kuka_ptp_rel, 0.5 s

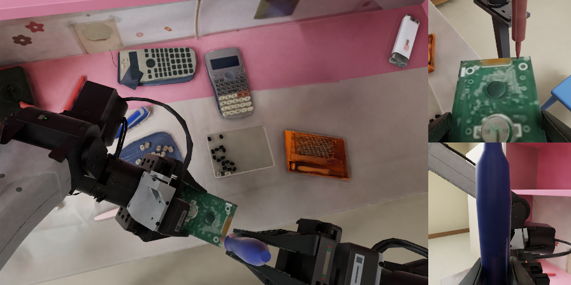R joints 61 64 13 65 1 0, 170 -17 260, 49 84 25, 86 -51 1, 20. L joints -28 111 77 -64 61 104, 225 26 122, -46 -75 -47, -82 56 -10, 66. Camera 203 42 582, 24 -16 -96, -21 -97 10

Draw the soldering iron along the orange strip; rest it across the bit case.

R: PTP_REL {A1 -7.31, A2 -5.72, A3 0.21, A4 -7.19, A5 2.42, A6 2.22}
R: GRIP(0.3)
L: PTP_REL {A1 1.70, A2 2.53, A3 2.66, A4 2.97, A5 0.07, A6 -4.06}
L: GRIP(25.0)
